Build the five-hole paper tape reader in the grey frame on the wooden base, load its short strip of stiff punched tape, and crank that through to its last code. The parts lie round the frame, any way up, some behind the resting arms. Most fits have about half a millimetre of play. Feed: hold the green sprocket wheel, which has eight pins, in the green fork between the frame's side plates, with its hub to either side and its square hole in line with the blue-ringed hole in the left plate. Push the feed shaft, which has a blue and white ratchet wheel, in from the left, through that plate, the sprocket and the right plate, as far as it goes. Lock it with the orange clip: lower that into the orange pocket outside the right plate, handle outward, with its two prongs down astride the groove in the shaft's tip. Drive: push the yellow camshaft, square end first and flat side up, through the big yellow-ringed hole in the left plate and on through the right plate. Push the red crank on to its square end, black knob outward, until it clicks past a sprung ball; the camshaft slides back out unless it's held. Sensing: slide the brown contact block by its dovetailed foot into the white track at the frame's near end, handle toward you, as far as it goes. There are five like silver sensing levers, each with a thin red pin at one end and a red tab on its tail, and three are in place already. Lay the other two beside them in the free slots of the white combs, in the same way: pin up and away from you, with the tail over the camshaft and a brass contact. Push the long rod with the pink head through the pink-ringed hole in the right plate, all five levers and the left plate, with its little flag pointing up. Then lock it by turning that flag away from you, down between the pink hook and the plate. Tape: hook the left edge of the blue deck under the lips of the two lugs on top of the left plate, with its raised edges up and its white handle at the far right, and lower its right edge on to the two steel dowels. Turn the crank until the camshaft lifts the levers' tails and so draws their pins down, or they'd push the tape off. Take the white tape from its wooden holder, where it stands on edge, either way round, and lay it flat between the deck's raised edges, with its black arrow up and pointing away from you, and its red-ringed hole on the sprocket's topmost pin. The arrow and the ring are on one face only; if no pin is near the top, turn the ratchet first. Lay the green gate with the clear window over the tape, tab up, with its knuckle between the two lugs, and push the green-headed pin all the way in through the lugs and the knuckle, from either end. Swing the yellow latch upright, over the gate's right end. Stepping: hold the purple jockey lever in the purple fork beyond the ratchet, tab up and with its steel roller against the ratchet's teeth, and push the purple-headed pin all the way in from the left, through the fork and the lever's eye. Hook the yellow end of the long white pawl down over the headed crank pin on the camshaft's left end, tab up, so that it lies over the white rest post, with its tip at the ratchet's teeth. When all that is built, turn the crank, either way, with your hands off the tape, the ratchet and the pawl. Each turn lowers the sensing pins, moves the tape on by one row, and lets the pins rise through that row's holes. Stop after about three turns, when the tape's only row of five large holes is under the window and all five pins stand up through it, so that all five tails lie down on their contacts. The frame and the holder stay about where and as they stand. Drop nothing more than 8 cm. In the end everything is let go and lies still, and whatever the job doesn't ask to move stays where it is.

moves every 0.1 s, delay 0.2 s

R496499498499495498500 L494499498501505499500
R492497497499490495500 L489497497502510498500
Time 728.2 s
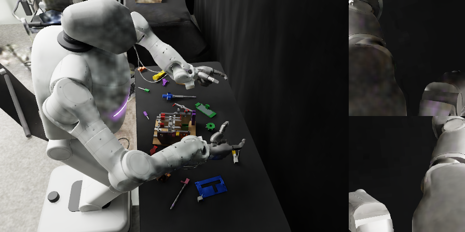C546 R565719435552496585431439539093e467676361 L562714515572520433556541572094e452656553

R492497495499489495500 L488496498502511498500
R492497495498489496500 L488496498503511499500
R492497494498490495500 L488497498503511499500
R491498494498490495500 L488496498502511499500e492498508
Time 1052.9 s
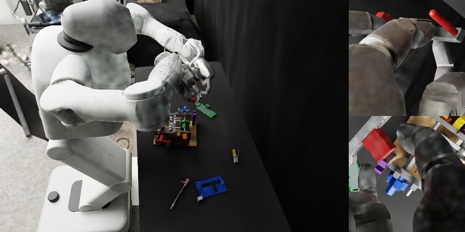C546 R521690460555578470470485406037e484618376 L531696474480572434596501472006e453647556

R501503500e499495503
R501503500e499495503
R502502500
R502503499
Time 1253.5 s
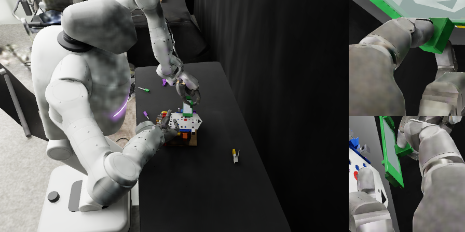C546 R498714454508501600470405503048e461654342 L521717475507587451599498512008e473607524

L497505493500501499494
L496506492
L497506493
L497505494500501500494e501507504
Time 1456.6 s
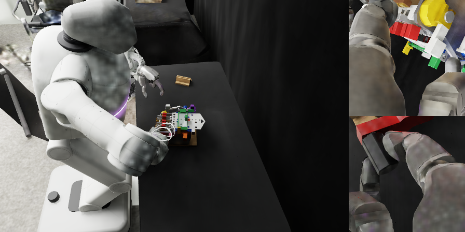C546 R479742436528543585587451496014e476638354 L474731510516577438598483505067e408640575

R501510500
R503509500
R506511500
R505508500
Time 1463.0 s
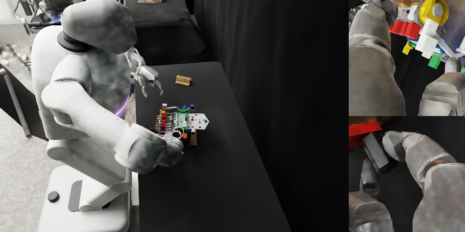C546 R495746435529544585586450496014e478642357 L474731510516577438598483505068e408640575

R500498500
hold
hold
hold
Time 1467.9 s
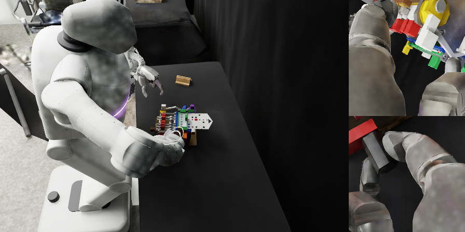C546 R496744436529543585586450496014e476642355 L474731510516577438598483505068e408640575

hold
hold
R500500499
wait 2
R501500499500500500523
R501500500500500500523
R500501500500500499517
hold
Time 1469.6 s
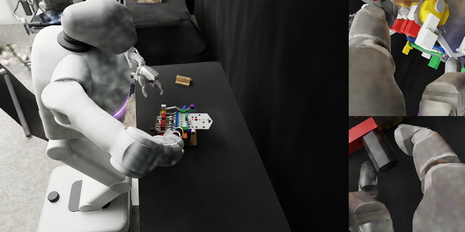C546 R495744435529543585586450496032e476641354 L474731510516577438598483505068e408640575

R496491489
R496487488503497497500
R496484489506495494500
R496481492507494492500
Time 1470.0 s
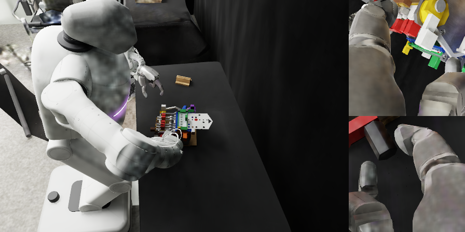C546 R494741431528542586586449497032e473639351 L474731510516577438598483505068e408640575

R497478495508493490500
R498477498509492490540
R498476499510492489540
R498475501510492489529
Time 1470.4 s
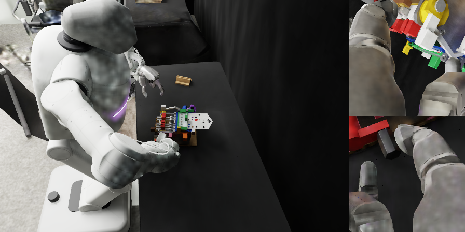C546 R492731428522526594577436500054e466636344 L474731510516577438598483505068e408640575

R498474503509491489514e494488497
R499474506509492489506e499486500
R500475508509492490500
R500477508508492491500
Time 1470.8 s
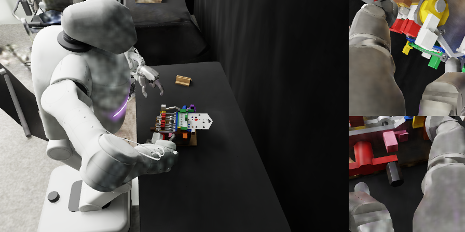C546 R491722429514511598567425499081e462633341 L474731510516577438598483505068e408640575

R500478508507493492500
R500488505504497495500e503491504
R500498501e505493505
hold
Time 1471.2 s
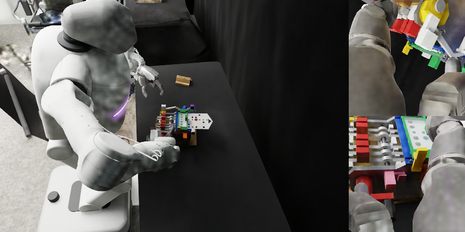C546 R491712433504498600556417496082e461630340 L474731510516577438598483505068e408640575

hold
hold
hold
hold
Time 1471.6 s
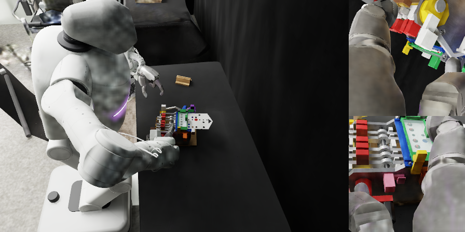C546 R491712433504498600556417496082e462629341 L474731510516577438598483505068e408640575

hold
hold
hold
hold
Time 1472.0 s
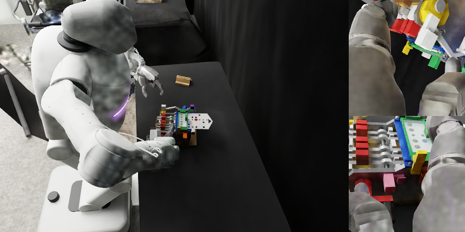C546 R491712433504498600556417496082e462629341 L474731510516577438598483505068e408640575

hold
hold
hold
hold
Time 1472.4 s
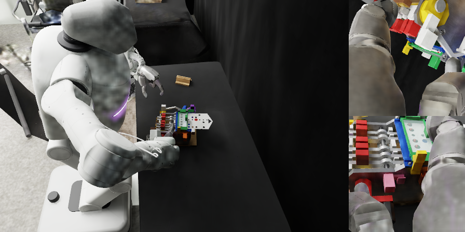C546 R491712433504498600556417496082e462629341 L474731510516577438598483505068e408640575

done
